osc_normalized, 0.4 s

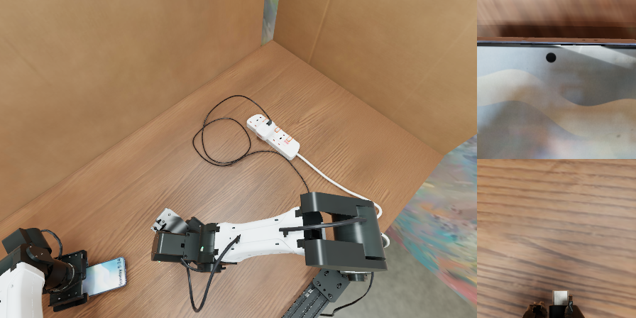R 352 17 53, 55 9 -83, 20 -98 3, 10. L 438 272 32, -3 6 -100, 90 -44 -5, 75. Camera 147 0 773, 33 -32 -89, -69 -72 0

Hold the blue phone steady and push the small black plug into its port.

[-0.100, 0.266, -0.010, 0.003, 0.006, 0.222, 1.00, -0.001, -0.001, -0.003, 0.001, 0.005, -0.198, -0.50]
